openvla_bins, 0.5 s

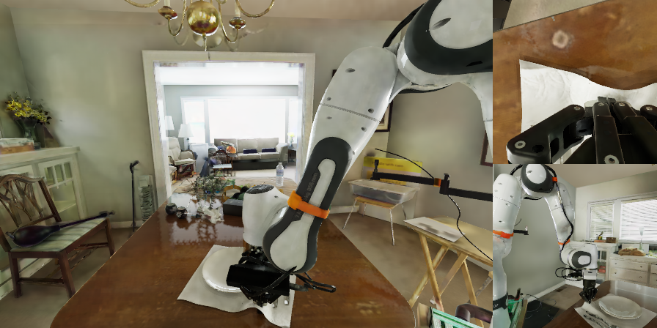R 39 396 542, 2 98 20, -97 -3 23, 3. Camera 514, -1 -98 -20

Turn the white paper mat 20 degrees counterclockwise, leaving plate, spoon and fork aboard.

144 126 138 127 90 120 0
